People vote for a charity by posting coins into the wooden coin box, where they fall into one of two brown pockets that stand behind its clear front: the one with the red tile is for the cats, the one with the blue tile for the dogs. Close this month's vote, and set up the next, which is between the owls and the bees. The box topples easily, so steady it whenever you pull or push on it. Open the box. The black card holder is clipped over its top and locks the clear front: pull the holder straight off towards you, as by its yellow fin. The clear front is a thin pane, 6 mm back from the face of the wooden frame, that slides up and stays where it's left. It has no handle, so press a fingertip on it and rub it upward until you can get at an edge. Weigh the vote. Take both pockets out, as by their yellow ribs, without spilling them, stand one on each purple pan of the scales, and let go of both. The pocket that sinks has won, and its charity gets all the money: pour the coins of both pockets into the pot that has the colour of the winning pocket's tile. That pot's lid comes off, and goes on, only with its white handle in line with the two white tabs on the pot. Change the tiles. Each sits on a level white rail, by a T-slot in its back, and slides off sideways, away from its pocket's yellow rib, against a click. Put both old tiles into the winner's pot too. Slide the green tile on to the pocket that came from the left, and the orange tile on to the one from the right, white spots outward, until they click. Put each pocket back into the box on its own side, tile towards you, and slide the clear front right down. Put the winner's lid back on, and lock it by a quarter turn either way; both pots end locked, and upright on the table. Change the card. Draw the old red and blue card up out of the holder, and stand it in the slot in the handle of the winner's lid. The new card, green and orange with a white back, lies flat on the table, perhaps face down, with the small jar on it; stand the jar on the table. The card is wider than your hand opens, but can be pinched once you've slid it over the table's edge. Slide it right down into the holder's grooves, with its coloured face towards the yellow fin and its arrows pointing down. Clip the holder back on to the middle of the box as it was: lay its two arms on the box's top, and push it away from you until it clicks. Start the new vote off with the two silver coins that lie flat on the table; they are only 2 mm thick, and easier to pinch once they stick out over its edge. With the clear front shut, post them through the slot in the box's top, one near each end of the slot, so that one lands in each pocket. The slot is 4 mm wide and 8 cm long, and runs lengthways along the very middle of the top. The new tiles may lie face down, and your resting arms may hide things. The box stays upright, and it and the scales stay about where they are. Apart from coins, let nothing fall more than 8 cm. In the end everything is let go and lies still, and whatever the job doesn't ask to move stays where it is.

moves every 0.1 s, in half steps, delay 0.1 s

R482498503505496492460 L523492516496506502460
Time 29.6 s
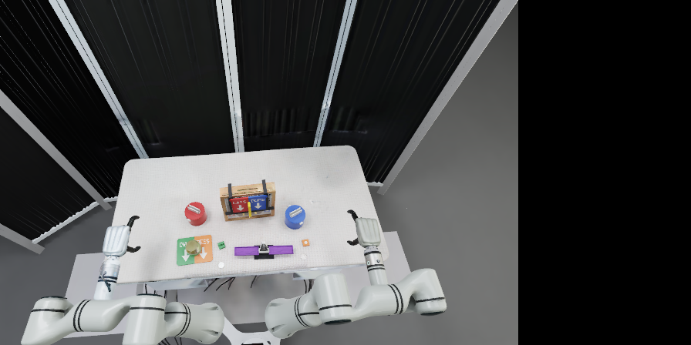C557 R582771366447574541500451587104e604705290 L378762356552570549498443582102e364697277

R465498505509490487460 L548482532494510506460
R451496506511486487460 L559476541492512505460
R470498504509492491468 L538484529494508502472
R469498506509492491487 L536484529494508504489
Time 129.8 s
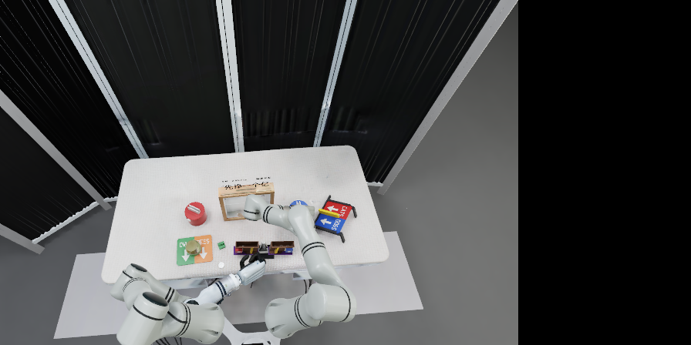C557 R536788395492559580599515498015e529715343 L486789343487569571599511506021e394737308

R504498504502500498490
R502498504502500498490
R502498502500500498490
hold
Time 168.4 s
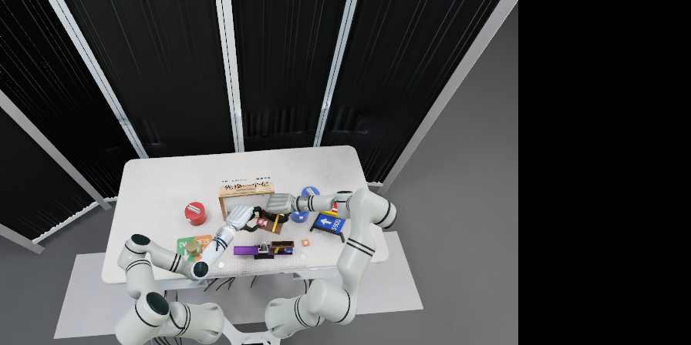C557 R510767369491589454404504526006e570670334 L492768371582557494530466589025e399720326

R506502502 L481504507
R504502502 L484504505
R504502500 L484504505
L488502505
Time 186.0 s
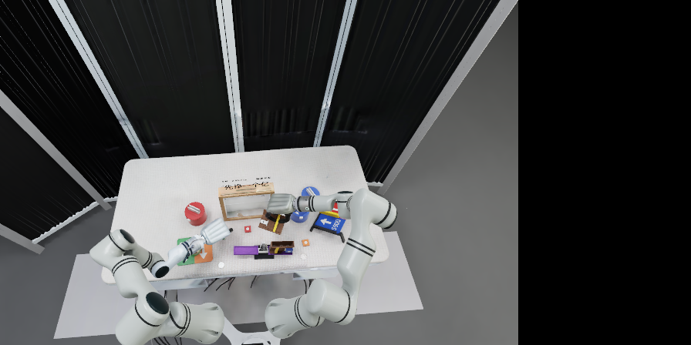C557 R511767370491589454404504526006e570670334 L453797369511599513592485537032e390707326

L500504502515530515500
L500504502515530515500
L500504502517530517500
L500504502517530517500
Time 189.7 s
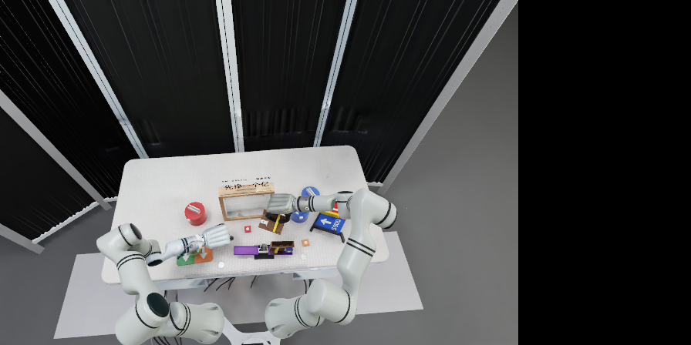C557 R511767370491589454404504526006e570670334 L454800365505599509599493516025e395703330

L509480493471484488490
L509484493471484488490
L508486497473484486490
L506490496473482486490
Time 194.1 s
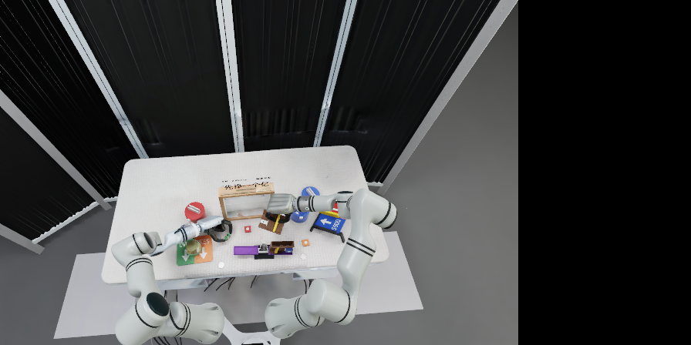C557 R511767370491589454404504526006e570670334 L458803369577537448557500583034e400716328

L502502498509500515500
L504500496518500527500
L506488500518498529500
L508482507518496527500
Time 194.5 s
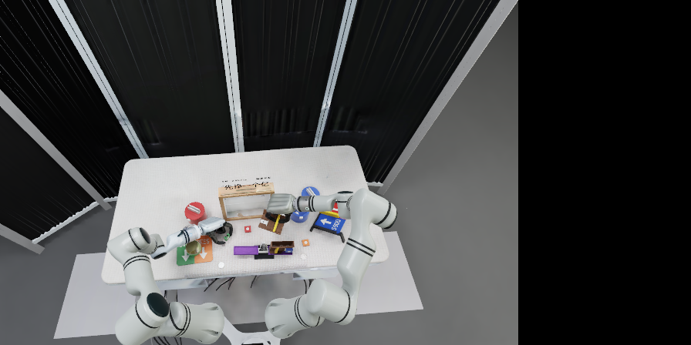C557 R511767370491589454404504526006e570670334 L458805367567556451558501581034e399710330

L508484507518496525500
L508486507520496526500
L508488507520496526500
L508488507518496525500
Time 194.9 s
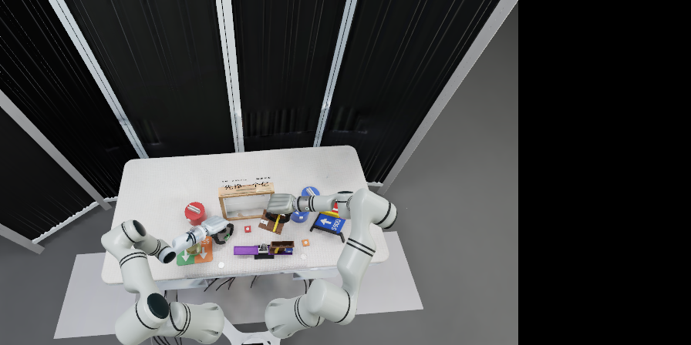C557 R511767370491589454404504526006e570670334 L459804367552576462558501581034e399702332

L506488506520496526500
L508490507522496526500
L508494503520496526500
L506494500520496528500
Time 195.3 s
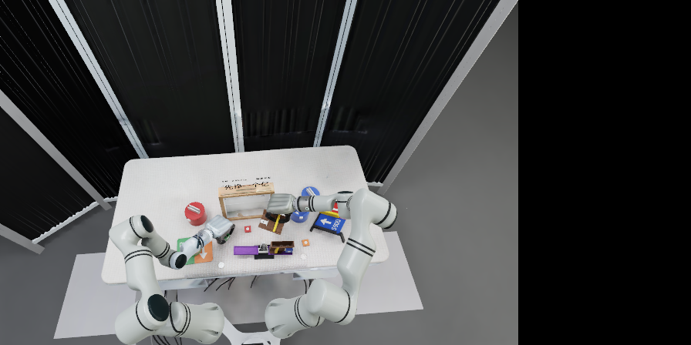C557 R511767370491589454404504526006e570670334 L459803367534591475557501582034e407701335

L504494502520498528500
L508494501520498528500
L508494503522498528500
L508496501522498528500
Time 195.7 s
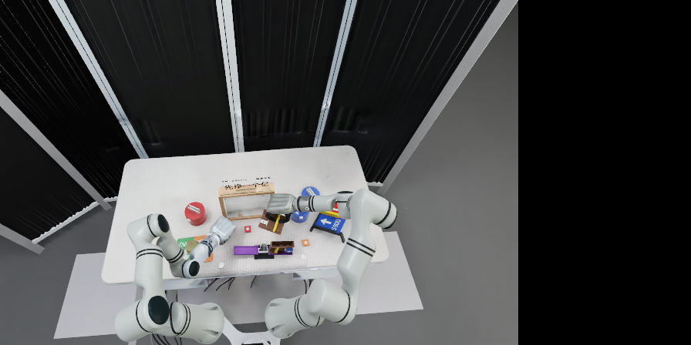C557 R511767370491589454404504526006e570670334 L459802368512599490557501582034e418706337

L504498498522498530500
L506498498522498528500
L506496500522498528500e551546486
L504496500522498530500
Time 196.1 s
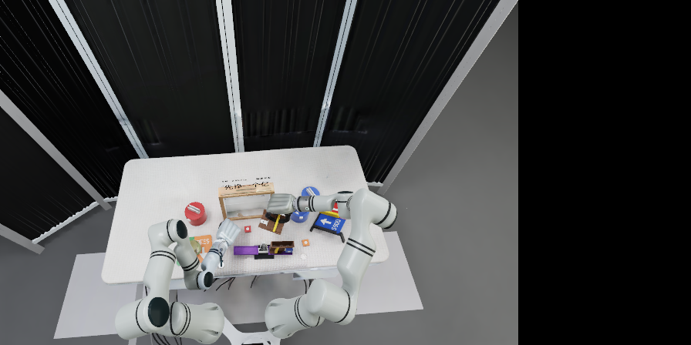C557 R511767369491589454404504526006e570670334 L459802368489599506557501582034e429713336

L504498498513498515500
L504498498
L498496504
L498496506
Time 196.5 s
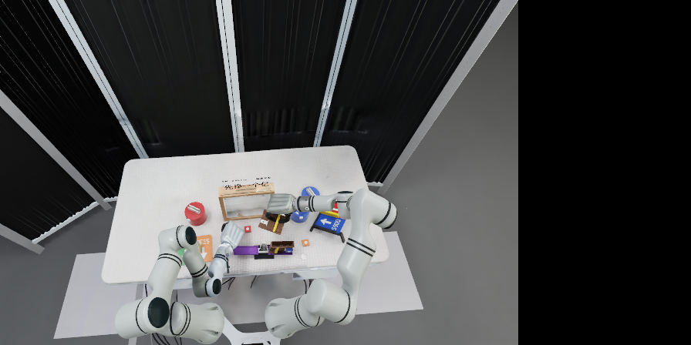C557 R511767370491589454404504526006e570670334 L460802367483598511557501582034e434717335

L498496504
L500496504
L500496504
L500496504
L500496504
L500496504
L498496502
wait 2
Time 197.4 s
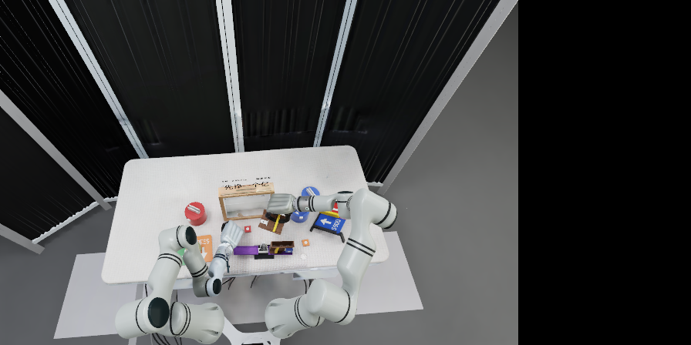C557 R511767369491589454404504526006e570670334 L460802367483598512556500583034e434718335

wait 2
L500506500
L500512500
L500512500
L500506498
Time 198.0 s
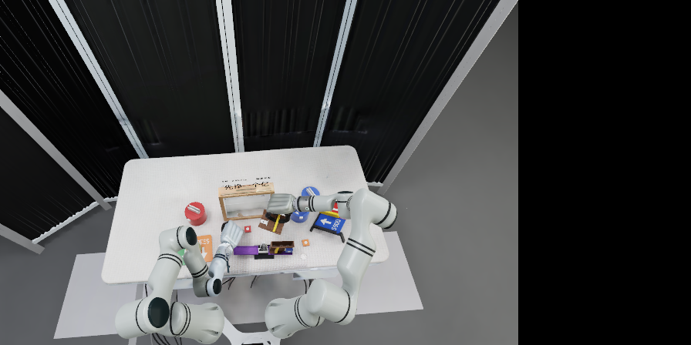C557 R511767370491589454404504526006e570670334 L460803368483598512556500583034e434718334

hold
L500502498500500500463
L500502500500500500463
L500500500500500500481
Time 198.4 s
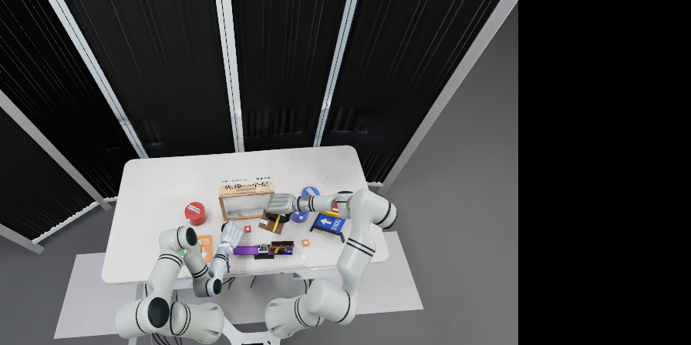C557 R511767370491589454404504526006e570670334 L460803368483598512556500583025e434717335

L500500500500500500481
L500502500500500500481
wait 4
L502478498498502500490
L502454498498502498490
L512448505497500486490
L518458505492500473490
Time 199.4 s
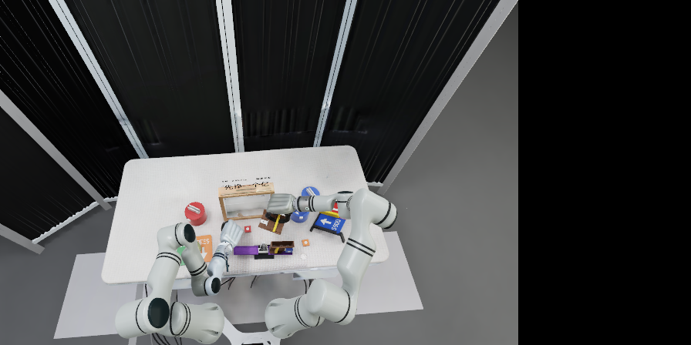C557 R511767370491589454404504526006e570670334 L461797367487599510557499582025e431713336

L524464506491502467490
L521466508491500467490
L522466506491500467490
L524466504491502467490e438472499
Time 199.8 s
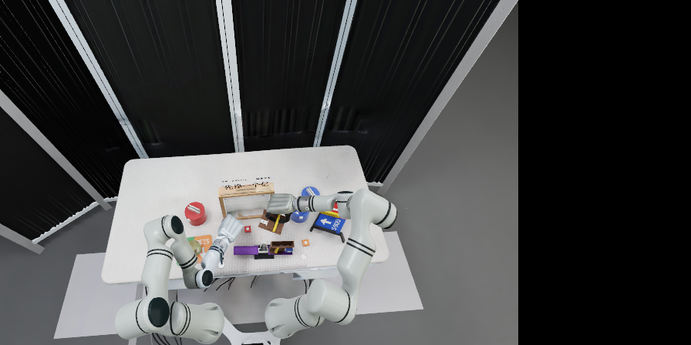C557 R511767370491589454404504526006e570670334 L466790368512599502556492583025e422705338

L524468504489502467490e438474495
L524468506489500465490
L522466506491502465490
L522468504491502465490
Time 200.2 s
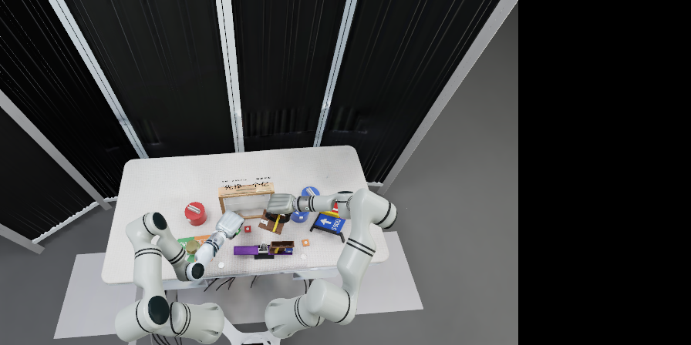C557 R511767370491589454404504526006e570670334 L472784368538592494553484583025e411701337

L522470504491502467490
L522470506491502467490
L519470508491502467490
L517472509490500469490
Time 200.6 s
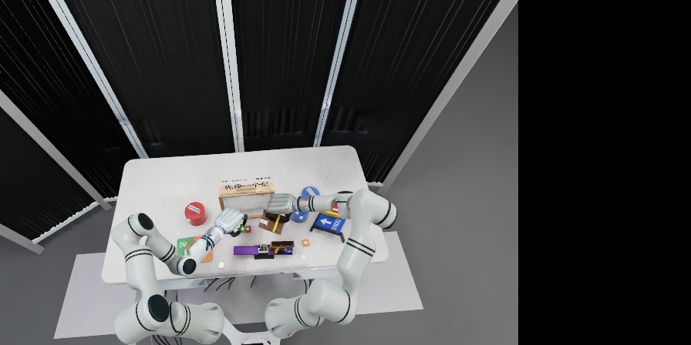C557 R511767370491589454404504526006e570670334 L477778368560579486549478584025e403699334

L515474509490500469490
L515476509491502467490e462518479
L511480511493502467490e464524477
L509482511493500467490
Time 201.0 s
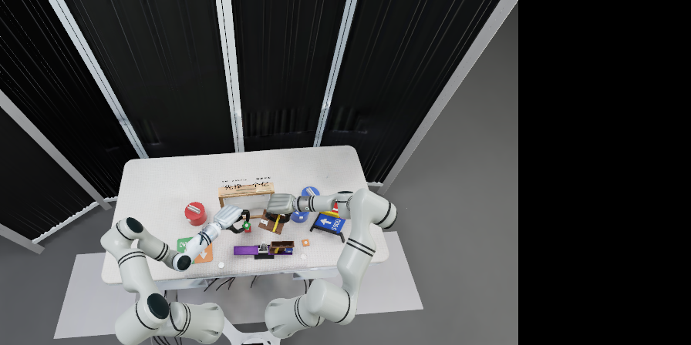C557 R511767370491589454404504526006e570670334 L480773370577560480543473586025e396701331

L509484509491502467490
L509486509491502467490
L507488513492502469490
L509488511491502467490
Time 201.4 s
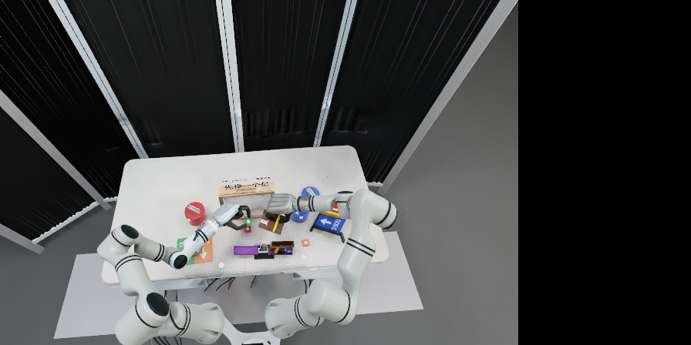C557 R511767370491589454404504526006e570670334 L482769372590537475536470588025e393707327

L509490509492502469490
L511492507494500473490
L514496503497500484490
L516500499
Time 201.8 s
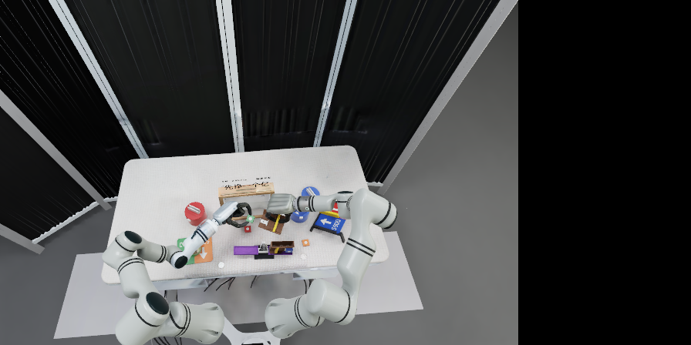C557 R511767370491589454404504526006e570670334 L484768374595518473531469590025e394714326

L516502497
L516502499
L516500499
L510500499
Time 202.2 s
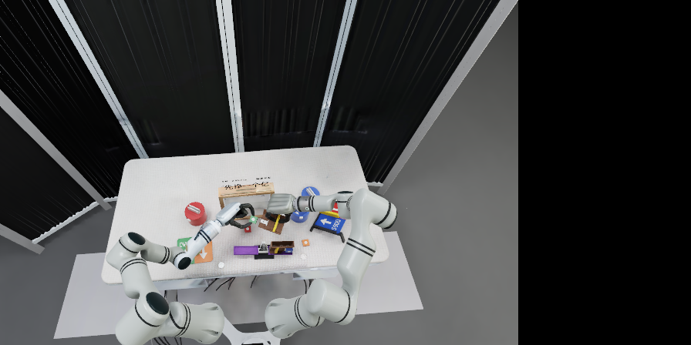C557 R511767370491589454404504526006e570670334 L487769373595518473531468590025e395716326

L504500500
hold
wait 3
L508494499498506498490
L514490499498510498490
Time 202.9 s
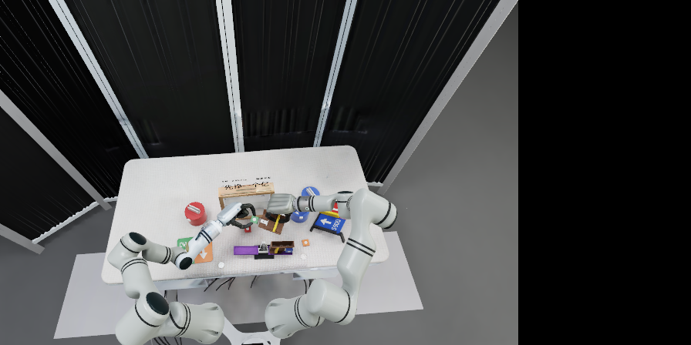C557 R511767370491589454404504526006e570670334 L488768373595516472532469590025e396716326

L512494499502506502490
L506498498
L506498496
L506498496
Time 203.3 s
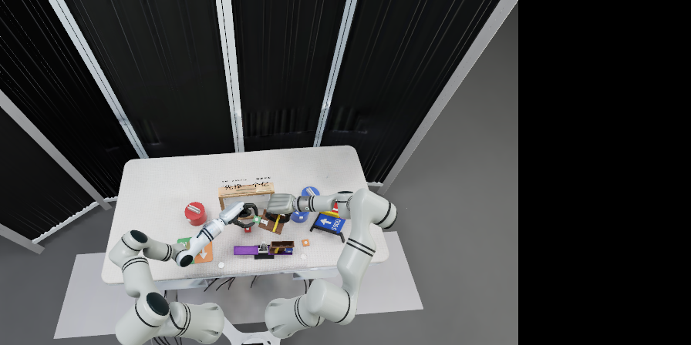C557 R511767370491589454404504526006e570670334 L490768373594517470534469589025e397715327

L504500498
L504502498
L504504500
L504504500
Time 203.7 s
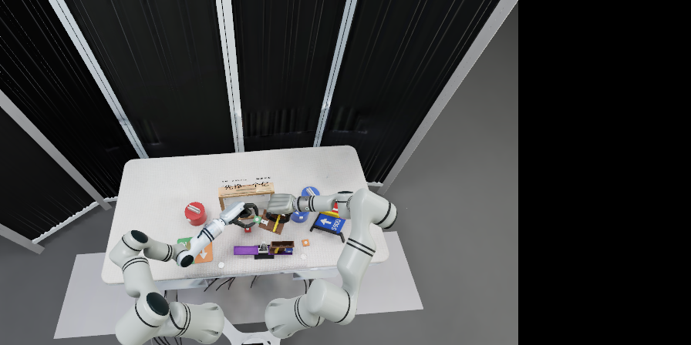C557 R511767369492589454404505526006e570670334 L490768373594517470534469589025e397715327

L504502498
L504500496
L506498496
L508498495
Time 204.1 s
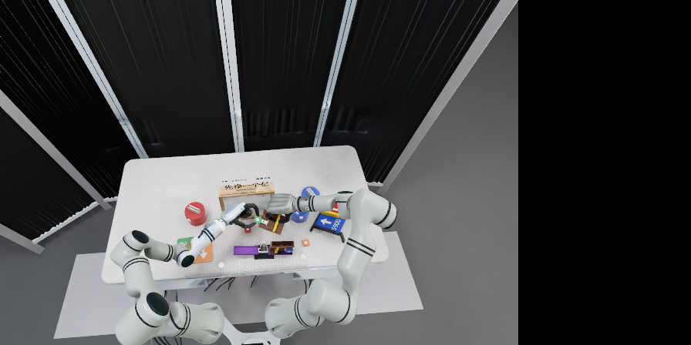C557 R511767370492589454404505527006e570670334 L491768373594517470534469589025e398716327

L506498494
L502498496
hold
hold
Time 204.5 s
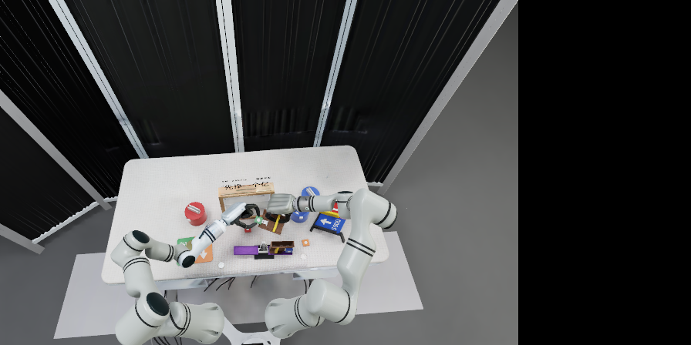C557 R511767369491589454404504526006e570670334 L492768372594517470534469589025e398716328

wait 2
L510500495
L519498491
L519498491
L515500493
